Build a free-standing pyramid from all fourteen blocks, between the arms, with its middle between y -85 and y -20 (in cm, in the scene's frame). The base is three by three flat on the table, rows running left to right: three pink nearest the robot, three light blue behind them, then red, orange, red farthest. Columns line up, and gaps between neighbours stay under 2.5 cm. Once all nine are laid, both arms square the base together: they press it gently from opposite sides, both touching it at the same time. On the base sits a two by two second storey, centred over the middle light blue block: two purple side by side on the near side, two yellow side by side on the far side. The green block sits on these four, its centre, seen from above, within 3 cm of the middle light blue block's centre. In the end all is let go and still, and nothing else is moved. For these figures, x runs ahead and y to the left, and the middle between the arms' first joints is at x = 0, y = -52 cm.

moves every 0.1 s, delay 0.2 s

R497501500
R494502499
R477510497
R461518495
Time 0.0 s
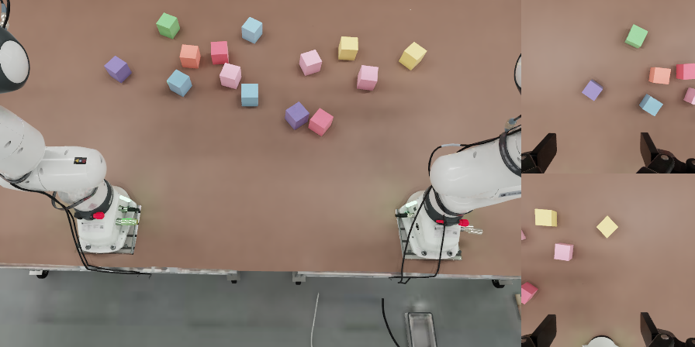C569 R641670451500600490600500500086e635624342 L376677468500600501600500500086e371625349

R438530491502501500500
R422539487
R414545481
R412547477503501501500
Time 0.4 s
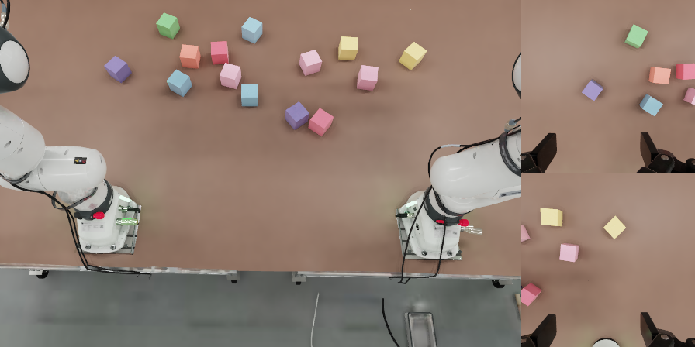C569 R631676453500600490600500502086e633624342 L376677468500600501600500500086e371625349

R414547476503502501500
R416547476503502502500
R417546477502503502500
R418546478502503502500
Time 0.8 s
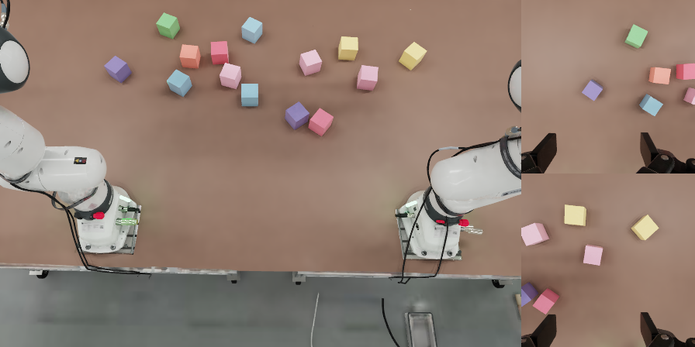C569 R604691450502600492600499502086e630624340 L376677468500600501600500500086e371625349

R418546481502503502500
R416548484502502502500
R415549486
R414550488
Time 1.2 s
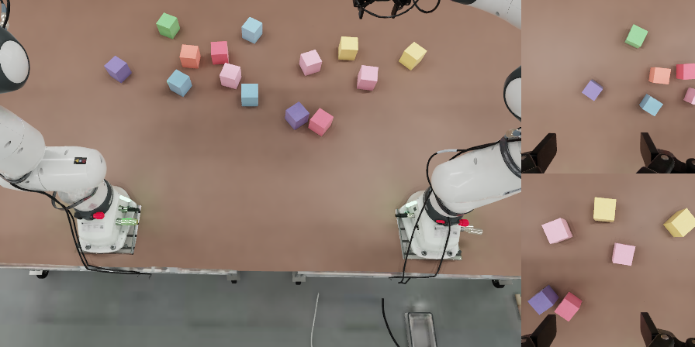C569 R578705445501600495600499502086e626624340 L376677468500600501600500500086e371625349

R415550490501502501500
R415550493
R415548495
R413547496502502499500
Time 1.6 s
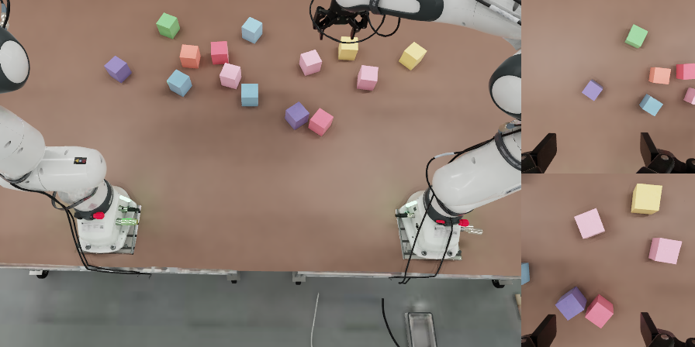C569 R553721440499600495600501502086e620627347 L376677468500600501600500500086e371625349

R412547498
R410547498
R410548499502502499500
R409548499
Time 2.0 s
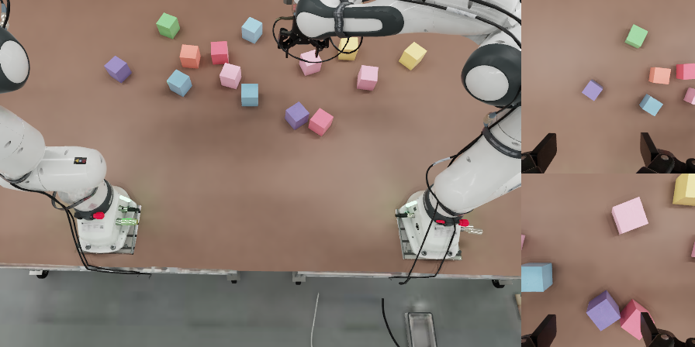C569 R528736436500600497600500501086e611634359 L376677468500600501600500500086e371625349

R413547500502502500500
R417546501
R437540505
R454534508502502500500
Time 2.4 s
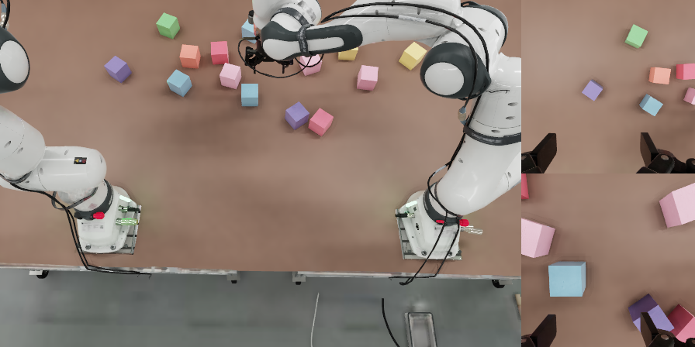C569 R503751433500600498600500501086e597646369 L376677468500600501600500500086e371625349

R474528510502502499500
R487523511503502499500
R493520510503502500500
R496520508503502500500
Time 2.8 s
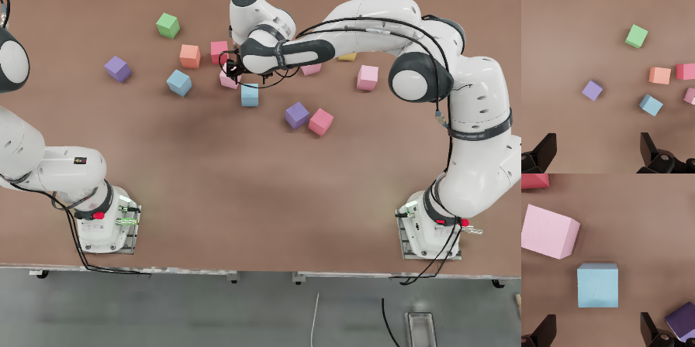C569 R490764432500600497600500501086e587658374 L376677468500600501600500500086e371625349

R497515506
R497512504
R497506503
R497502503
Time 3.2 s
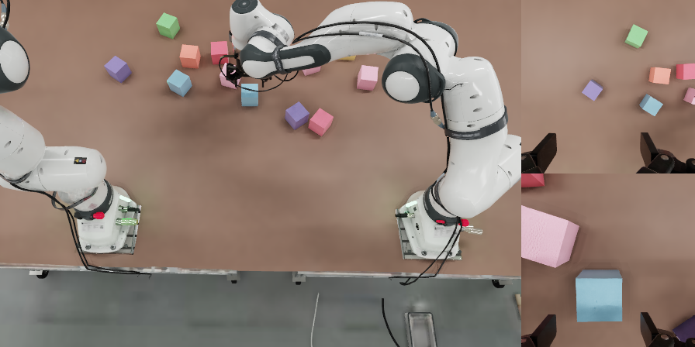C569 R489770434500600498600500501086e585662376 L376677468500600501600500500086e371625349

R497499504
R498498504
R498498503
R498498503
